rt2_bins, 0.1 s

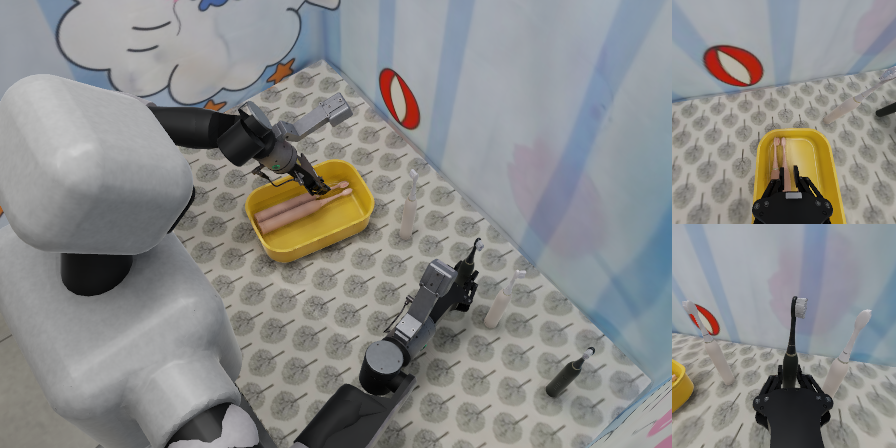R 513 -124 99, 95 22 -21, 23 -97 -1, 24. L 425 192 91, 49 -11 -87, -19 -98 1, 17. Camera 12 -403 1118, 32 42 -85, 80 -60 0

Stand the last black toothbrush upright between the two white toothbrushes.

0 130 129 127 128 128 128 253 128 129 127 128 129 129 195
